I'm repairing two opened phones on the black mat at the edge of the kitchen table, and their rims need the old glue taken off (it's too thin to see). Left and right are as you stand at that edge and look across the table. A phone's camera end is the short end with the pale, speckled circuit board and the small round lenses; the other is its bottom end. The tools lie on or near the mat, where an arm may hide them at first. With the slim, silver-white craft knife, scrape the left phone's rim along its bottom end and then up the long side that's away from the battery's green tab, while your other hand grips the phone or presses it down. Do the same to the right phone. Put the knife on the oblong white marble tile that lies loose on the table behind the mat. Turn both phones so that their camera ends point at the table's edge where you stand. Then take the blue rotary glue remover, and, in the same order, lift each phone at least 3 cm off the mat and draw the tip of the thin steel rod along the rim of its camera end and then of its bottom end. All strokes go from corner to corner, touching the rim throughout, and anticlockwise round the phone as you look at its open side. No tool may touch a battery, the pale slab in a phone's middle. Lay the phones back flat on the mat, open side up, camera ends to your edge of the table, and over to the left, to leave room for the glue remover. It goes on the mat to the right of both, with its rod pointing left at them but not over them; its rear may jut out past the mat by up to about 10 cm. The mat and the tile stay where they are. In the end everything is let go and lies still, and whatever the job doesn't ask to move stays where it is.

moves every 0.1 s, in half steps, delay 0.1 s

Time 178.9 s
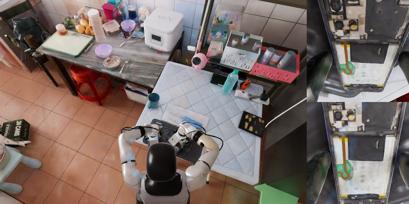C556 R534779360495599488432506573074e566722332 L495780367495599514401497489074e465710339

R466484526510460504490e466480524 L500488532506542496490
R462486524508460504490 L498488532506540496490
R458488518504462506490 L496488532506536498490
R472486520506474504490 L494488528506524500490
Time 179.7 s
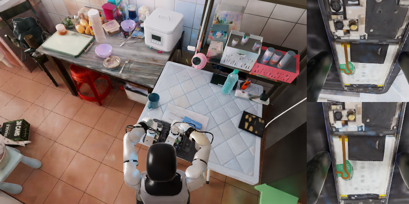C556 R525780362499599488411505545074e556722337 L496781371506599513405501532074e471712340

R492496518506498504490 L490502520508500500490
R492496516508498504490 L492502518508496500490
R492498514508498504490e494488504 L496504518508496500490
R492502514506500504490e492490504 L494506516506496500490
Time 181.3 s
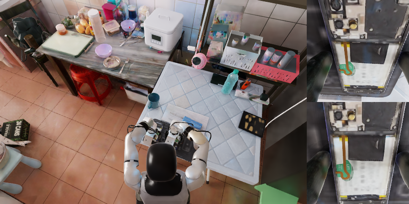C556 R525780363499599488409504542074e554721338 L496782372505599512406501535074e472713340

R492502510504504504490 L494500516508494500490
R492500510504504504490 L494500516508496500490
R494500508504504504514 L496500512506496498514
R496500504504504504509 L498500508506496498509
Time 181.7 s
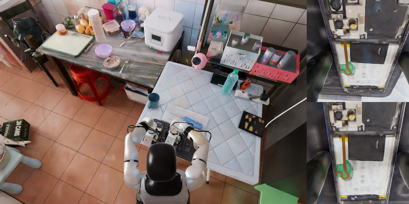C556 R525780363499599488409504542075e555721337 L496782372506599512406501535075e472713340

R498500502504504504507 L500500502506494498507
R496500502504504504500 L496500500506494500500
R496488504504502504500 L496478502504494500500
R498474504 L496454504502494500500
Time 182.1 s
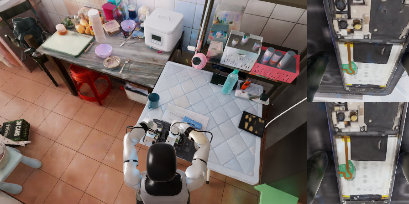C556 R526780362498599489410503544081e556720337 L496782371506599514406500534082e471712340

R500460506502504506500 L500450508498478498500
R500448512504508508500 L504458512498462494500
R498454522504518514500 L504470512496452492500
R498466526504524516500 L504472514498450492500
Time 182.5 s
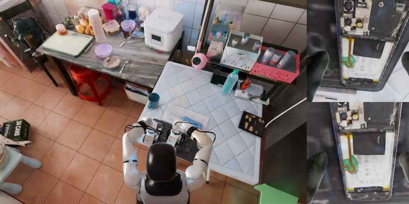C556 R528776362497599489413503548081e559719336 L496777370503599510402501520082e470710340

R500474530504530518500 L502474516498450494500
R506478532504532518500 L502478514496450494500
R506480532506532520500 L500480514496448494500
R506480532506532520500 L498482514496446494500
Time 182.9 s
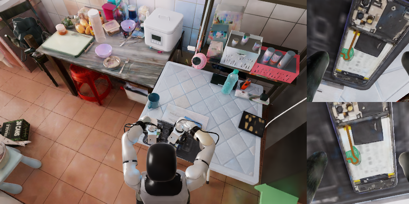C556 R531774365488599489422498563081e562718335 L497774371502600507400503493082e468710340

R506480532506532518500 L498484512496448494500
R506478534506532518500 L502484510494450494500
R506478534506532518500 L500484510494448494500
R506478534506532518500 L500484510494448494500
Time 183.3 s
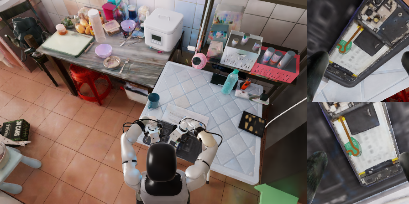C556 R534774368480598491435493576081e565719333 L497773371502600503406503466082e467710340

R508478534506532518500 L500486508494448494500
R508478536506532518500 L500486508494448494500
R510478536506532520500 L500486508496448494500
R510478536508534520500 L500484510496448494500
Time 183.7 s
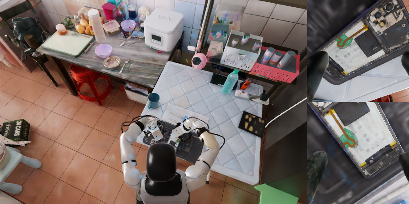C556 R536773371471596495451490587081e567719332 L497772372504600499419503441082e466710339

R512476536508534518500 L500484510496448492500e484500498
R510476536508532518500 L500482512498448492500e484500496
R508476536506532518500 L500484510498448492500
R512476538506534518500 L500486508498448492500
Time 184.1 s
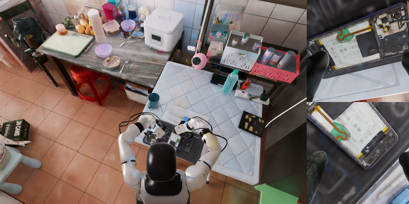C556 R540773374463593501469487594081e569720330 L497771372508600498439503421082e464710339

R512476538508534516500 L498488508498448492500
R514476536508534516500 L498488510500448492500
R514476536508534516500 L500488510500450492500
R512474536508532518500 L500488510502448490500
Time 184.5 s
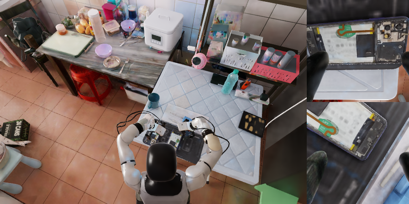C556 R543772377458590508489486598081e570720329 L496771372512599497463502407082e462709339

R514474536508532518500 L500488512502448490500
R516474538508534516500 L498490510502448490500
R518474538508534516500 L498492510502450490500
R518474538508534516500 L496492508502450490500
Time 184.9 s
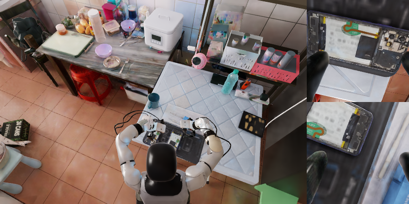C556 R545772380454587516508486599081e571721328 L497771373517598502491503401082e461709338

R518474536506534516500 L498494508504450492500
R518474536508534516500 L496494506504450492500
R520474536508534516500 L496494506504450490500
R520474536508534516500 L496492508506450490500
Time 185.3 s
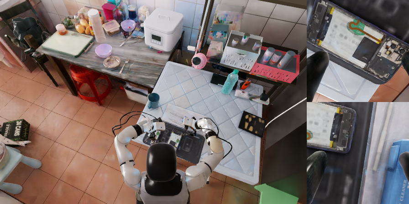C556 R549771382451584524527488596081e572722327 L496771374521597509519505402082e459711338

R520472538508534516500 L496492508506450490500
R522472536508534514500 L496492506506452490500
R522474536508534514500 L496492506506452490500e488536494
R522474536506534514500 L498490506506452490500e490540494
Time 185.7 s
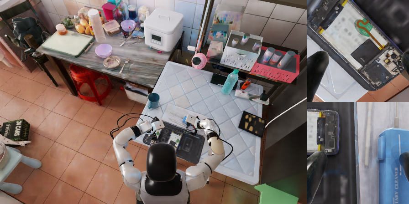C556 R552771386451580533545491589081e573722326 L496773374523596518546505411082e457716337

R520474536506534516500 L498490506506454492500
R520474536506536516500 L500486506508456490500
R520474534508534516500 L498490504506456490500
R520474534508534514500 L498490506506454490500
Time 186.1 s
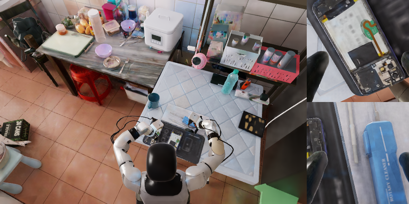C556 R555770389452577542562496578081e573723325 L495774374521594527569505428082e456724335

R522474534508534514500 L500490506506454490500
R522474534506534514500 L498492506508454490500
R522474534506534514500 L498494506508456488500
R522476534506534514500 L500496504508458488500
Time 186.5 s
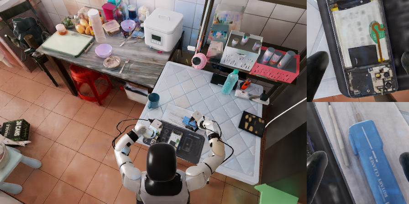C556 R558769392455574550575501566081e573723325 L495775374516592536587504451082e455731333

R516478526508524510500 L502492504506474492500
R512484520508514506500 L502494506506486496500
R508486518508510504500 L498496508506494498500
R508486520508508504500 L500506504
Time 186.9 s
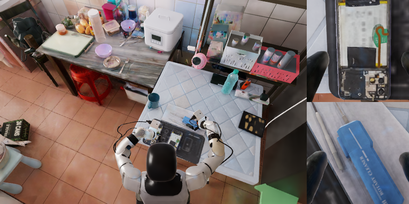C556 R560770393458573554581504558081e573724325 L495777374515591539593500463082e456736331

R508488518508508504500 L498506504504498500500e512526490
R508490518508508504500 L498506504504496500500e514530488
R506486518510506502500 L494502506
R504482518510506502500 L486494512506498504500
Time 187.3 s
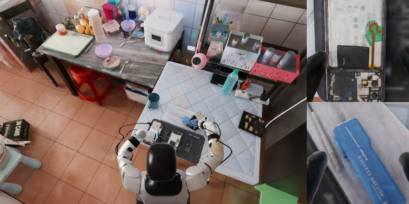C556 R560772393458572555583506555081e572725325 L496779374516591539594499465082e457740329

R506478516508504502500 L494494506
R502478516508502502500 L496494504
R504478516508502500500 L496494502
R502478516508502500500 L498494502
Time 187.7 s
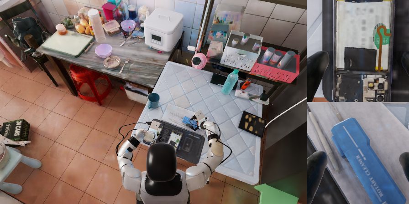C556 R560772394459572556584506555081e572725325 L495779374514590540594500466082e457740329

R502482512508502500500 L498494502
R504488508 L498494502
R500492506 L500494502
L498496502
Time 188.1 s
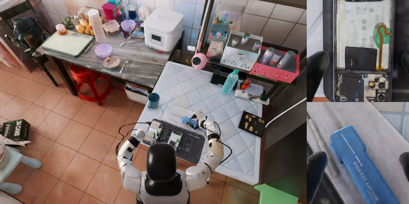C556 R561769395459570559584504554081e572725325 L495779374514590540594501465082e457740329

L500496502
L500496502
hold
hold
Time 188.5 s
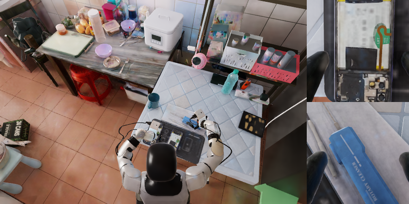C556 R561769395459570559584504554081e572725325 L495779375514590541594501465082e457740329

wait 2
R510504494498502502500 L498502500
R518508490496506502500 L496502500
R514516490496504502500 L496504500
R510522494 L498506500
R506526496 L500508498e508516492
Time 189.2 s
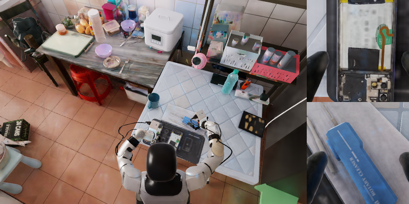C556 R562771395459570559585506552081e572726325 L494778375514590542594502465082e457740329

R504528496 L498512498e510518492
R506522494 L496512498
R506522494 L494510500
R504522492 L498514496
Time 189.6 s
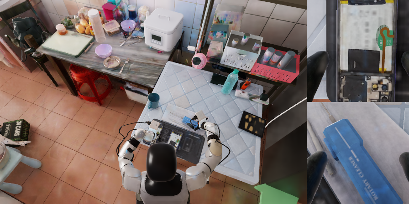C556 R562774395459569559585506552081e571727326 L494779376514590542594502465082e458741328

R504524492 L500516494
R504522494 L500520494
R504522494 L500522494
R506516494 L500518494
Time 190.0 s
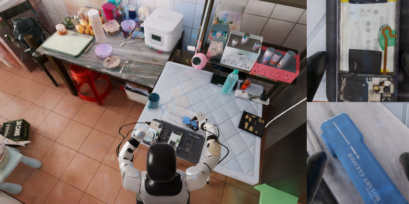C556 R562777394459569559585507552081e570729326 L494780375514589542594502465082e458742328

R504508496 L500514494
R504508494 L502512494
R502508496 L502510494
R500506496 L500510494
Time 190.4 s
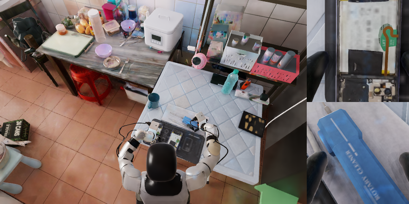C556 R563777394459569559586506551081e569729326 L494781376514589542594502465082e458742328

R502506494 L500510494
R502504496 L502508494
R502504496 L500504496
R502504498
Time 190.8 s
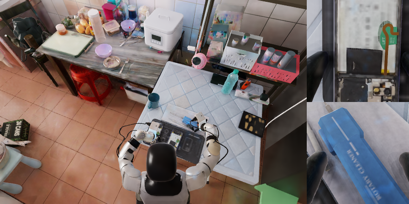C556 R562777394459570559585506552081e569729326 L494782375514590541594502465082e458742328

hold
hold
hold
R502502498500500500460
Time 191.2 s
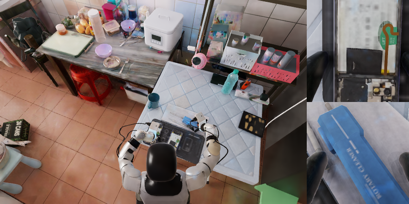C556 R563778394459570558585506552081e569729326 L494782375514590542594501465082e458743328

R506504498500500500460
R506504498500500500460
R504504498500502500465
R500498500502500500478
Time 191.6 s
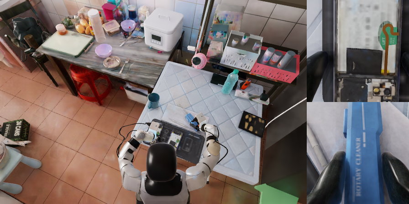C556 R563778394460571558585506552035e569729326 L494782375514590542594502465082e458743328

R498498500502500502481
R498500500500500502481
R500500500500500502481
hold
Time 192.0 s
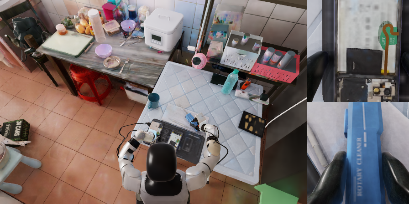C556 R563778393460570559585505552035e569729326 L494782375514590542594502465082e458743328

hold
hold
hold
R498476502 L500502500500500500478
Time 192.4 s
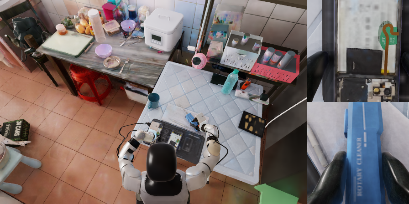C556 R563778393459570559585506552035e570729326 L494782375514590542594502465082e458743328

R498454502 L500502500500500500478
R490440482502488498490 L500502500500500500487
R484438464504476496490 L500502500500500500487
R476450444506464492490 L500500500500500500487
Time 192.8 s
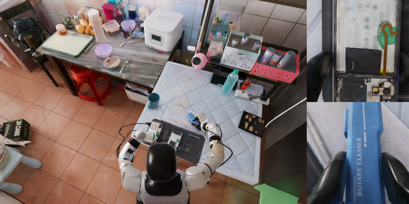C556 R565772390460573556583503556035e575725322 L494782375514590542594502465074e458743328

R468460436506458490490
R468466430508456490490 L502482500
R470464430508456490490 L502462502
R472468428508454490490 L510446522506500496490
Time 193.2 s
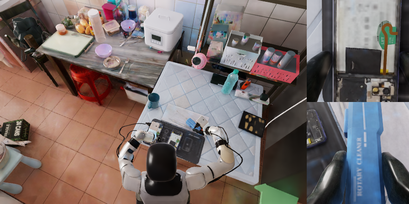C556 R563767377454576546568497573035e583718313 L493781374513591540593503464074e458742328

R474466430508454488490 L520434548514500490490
R478470434508458488490 L524440570522498488490
R480474444508464490490 L526454570522500490490
R482478454506470494490 L520464566522498492490
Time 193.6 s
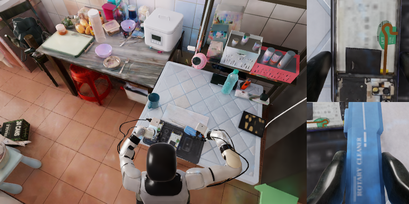C556 R560763365449578536548491587035e586711306 L496774382517587546593501464074e460738331

R488482474506480496490 L514472546516498494490
R492486480504484496490 L514472540514498494490
R494488480504486496490 L516468538514500494490
R498488478504486496490 L518466540516500494490
